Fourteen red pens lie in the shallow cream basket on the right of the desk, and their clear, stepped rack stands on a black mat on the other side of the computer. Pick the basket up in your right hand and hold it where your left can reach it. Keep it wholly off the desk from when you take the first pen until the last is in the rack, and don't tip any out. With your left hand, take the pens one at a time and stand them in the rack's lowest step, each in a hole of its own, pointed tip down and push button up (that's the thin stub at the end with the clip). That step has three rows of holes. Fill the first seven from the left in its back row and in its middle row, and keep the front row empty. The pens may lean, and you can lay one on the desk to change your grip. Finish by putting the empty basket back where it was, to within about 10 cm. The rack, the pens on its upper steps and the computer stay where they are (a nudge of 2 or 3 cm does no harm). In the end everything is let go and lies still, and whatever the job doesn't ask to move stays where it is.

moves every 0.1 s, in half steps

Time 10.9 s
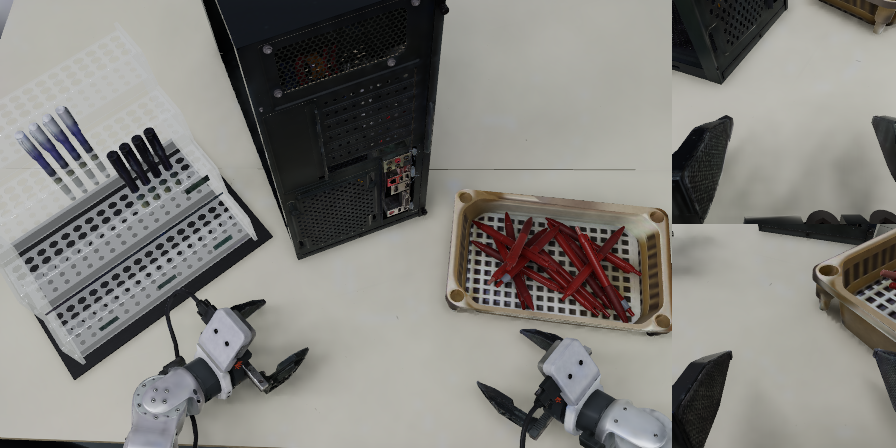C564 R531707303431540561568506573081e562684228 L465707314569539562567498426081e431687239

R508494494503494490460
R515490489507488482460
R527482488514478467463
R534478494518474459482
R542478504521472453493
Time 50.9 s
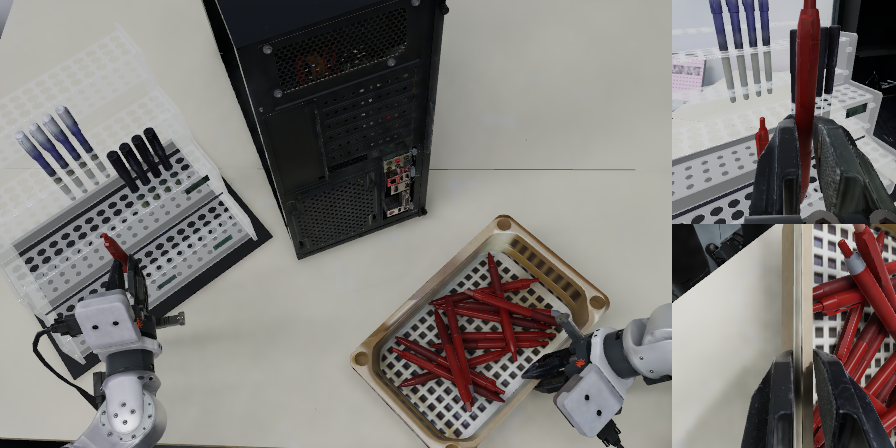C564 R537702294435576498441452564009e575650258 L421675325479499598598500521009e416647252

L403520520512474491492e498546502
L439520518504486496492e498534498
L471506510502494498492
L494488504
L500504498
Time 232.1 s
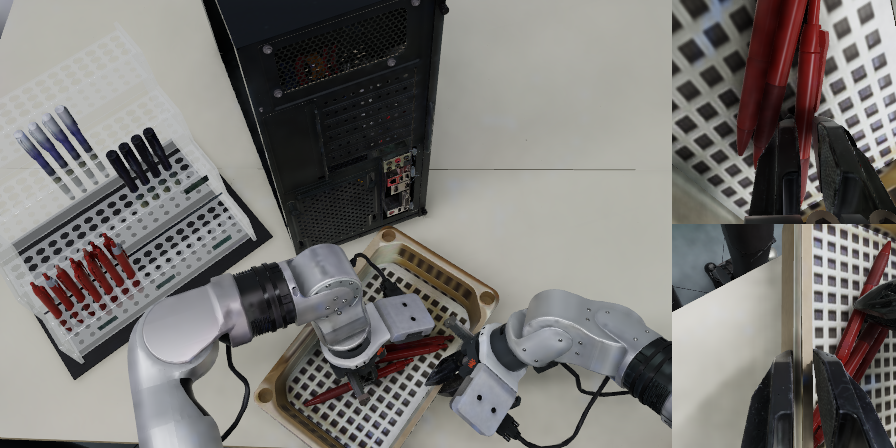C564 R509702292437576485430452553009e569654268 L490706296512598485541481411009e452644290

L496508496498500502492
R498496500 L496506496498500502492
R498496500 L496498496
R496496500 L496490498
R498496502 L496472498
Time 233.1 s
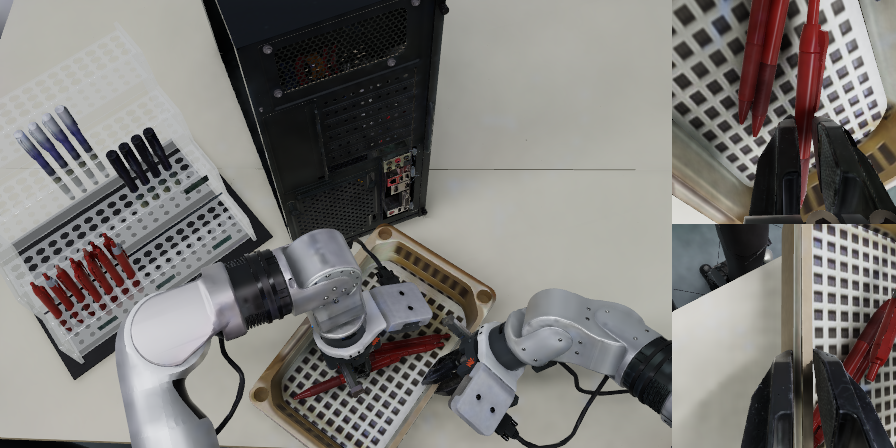C564 R508701293436575486431450552009e569654268 L488697296510598484541481411009e452636289

R504506500 L506488502
R504506498 L506490504
R502504498 L506492504
L506494504
L504496502
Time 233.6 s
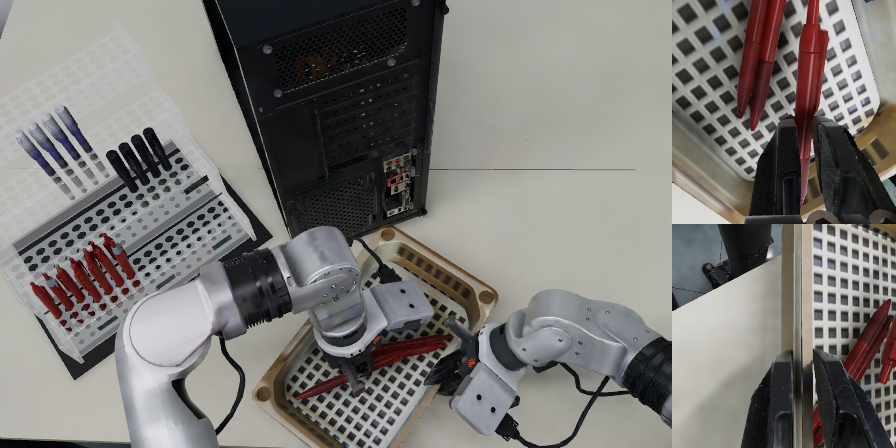C564 R509702293436576486430451553009e569654268 L489696296511598484541481411009e452636289

hold
hold
hold
hold
L481484521514498495492
L462468540527496490492
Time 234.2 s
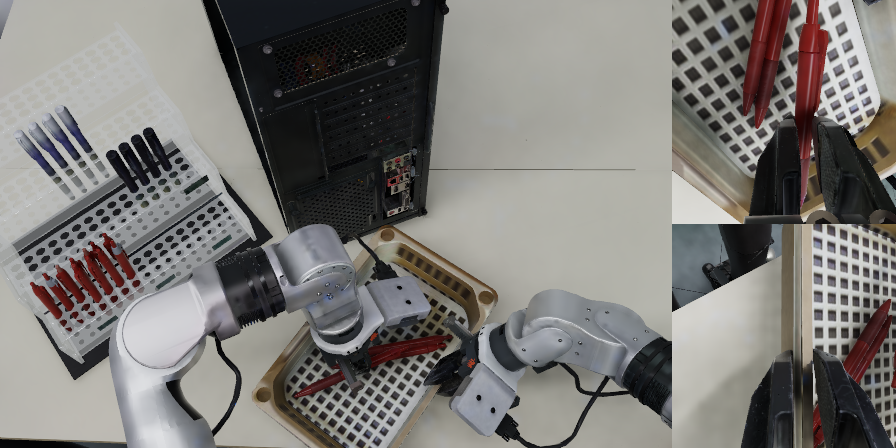C564 R509702293436576486430451553009e569654268 L487694298514598488542483411009e449635287

L440452566547494483492
L432446576559492481492
L425452583567486478492e397496424
L428464578567484476492e409510417
L432478572564482472492
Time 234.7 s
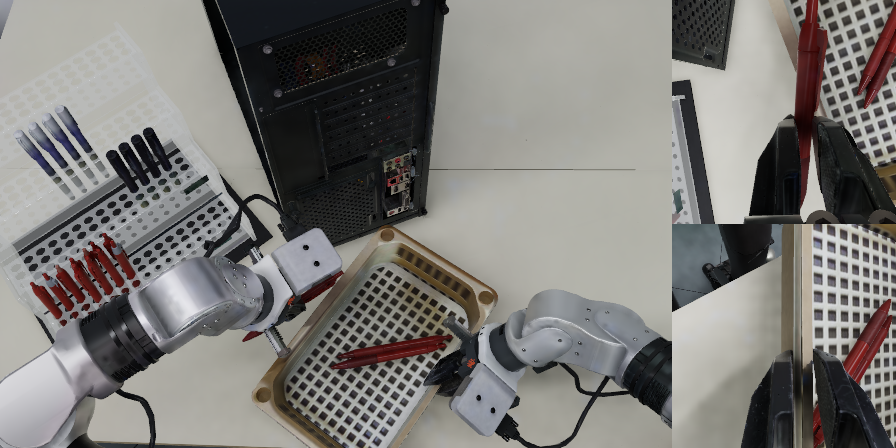C564 R509702292436576486430451553009e569654268 L470684314529590533555512418009e428634272

L430486568562478472492
L434486564565474474492
L435484560567472474492
L427492546563468476492
L420490537563466476492
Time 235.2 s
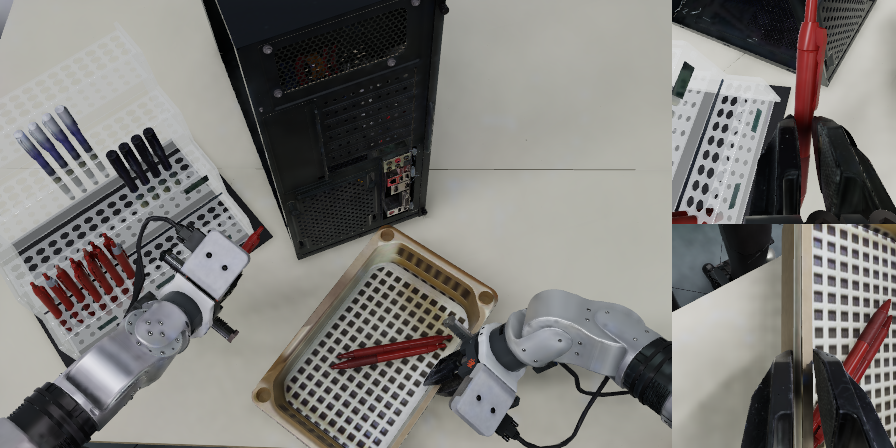C564 R509702292436576486430451553009e569654268 L451684326528560575579530446009e418638254

L415490517561462476492
L410488501561460474492
L404484476554456471492
L403478456552456467492
L402470440548454463492
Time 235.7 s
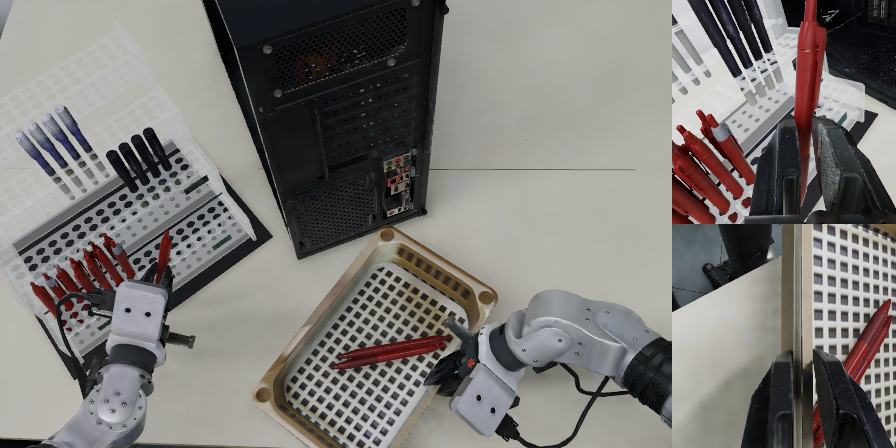C564 R509702292436576486430451553009e569654268 L429682323504520598596525490009e416641250

L402466434546454461492
L400466436542456459492
L394470440540456460492
L398486476528466470492
L404502508519476481492
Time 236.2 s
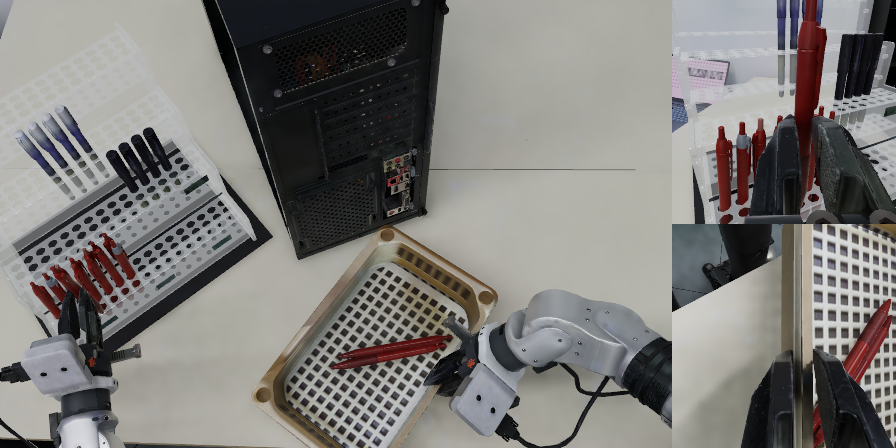C564 R509702292436576486430451553009e569654268 L409676316477494597597496523009e416646251

L435510512508486494492
L460508500502490500492
L486504493e497502488
L494508492e497500488
L500506494
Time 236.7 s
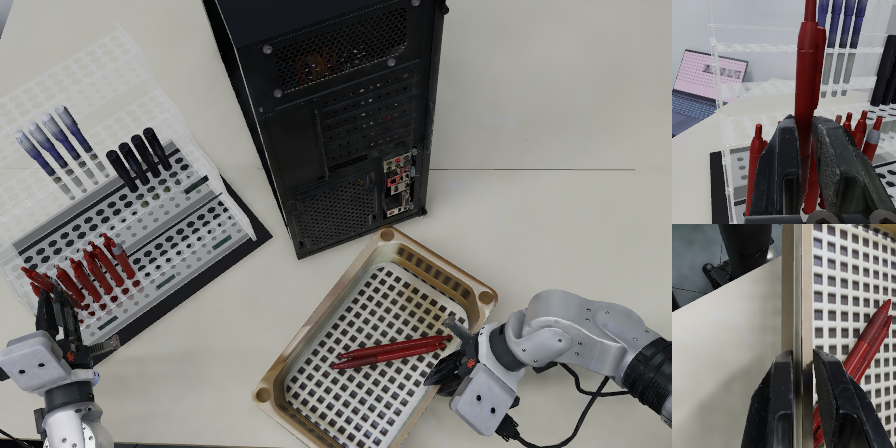C564 R509702292436576486430451553009e569654268 L402677317471492595595492529009e415649252

L502496498
L500508492494500502492
L498510492
L500508494
L500504498
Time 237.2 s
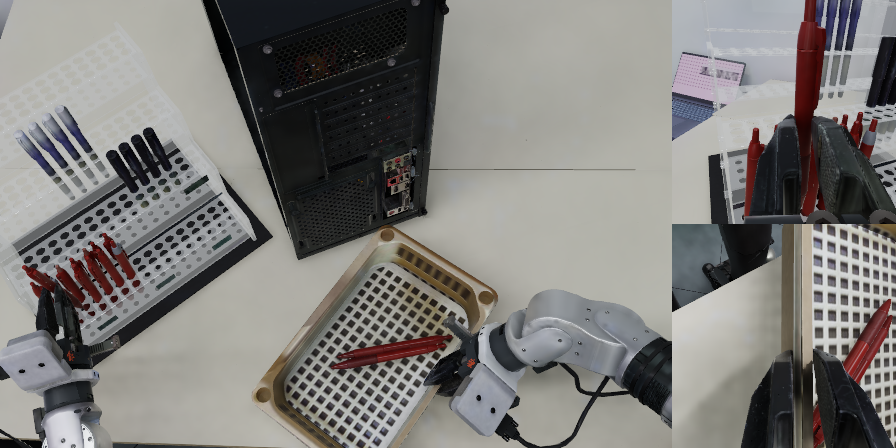C564 R509702292436576486430451553009e569654268 L403677316472492596596494528009e415649252

hold
hold
hold
hold
L496506500504500502492
L492510502508500506492
